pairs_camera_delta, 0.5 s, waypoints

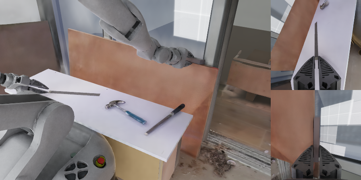R 295 -163 1199, 63 -3 78, 23 -95 -22, 25. L -532 1 1328, 60 23 77, -8 97 -23, 15. Camera 747, 0 -85 -52

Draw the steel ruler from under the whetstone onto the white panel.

R: position x=-2 y=+9 z=-1 rotation rx=-0.2 ry=+0.1 rz=+0.4 | L: position x=-29 y=-8 z=-32 rotation rx=+0.1 ry=+0.0 rz=-0.1 grip=+11
